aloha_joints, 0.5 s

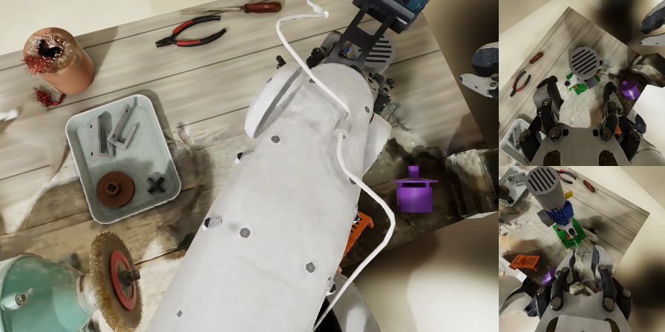R joints 79 -8 -57 -109 13 -12 51, 475 -315 231, 63 45 -63, 58 -81 0, 31. L joints -60 -91 48 -80 -62 -9 -21, 517 -129 261, 44 -60 -67, -80 -60 0, 79. Camera 344 107 703, 19 -11 -98, -31 -95 4
[-1.048, -1.585, 0.840, -1.400, -1.076, -0.165, -0.371, 0.66, 1.385, -0.142, -0.993, -1.894, 0.221, -0.206, 0.886, 0.26]

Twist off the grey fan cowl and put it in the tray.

[-1.037, -1.619, 0.825, -1.350, -1.102, -0.140, -0.394, 0.68, 1.385, -0.142, -0.993, -1.894, 0.221, -0.206, 0.886, 0.25]
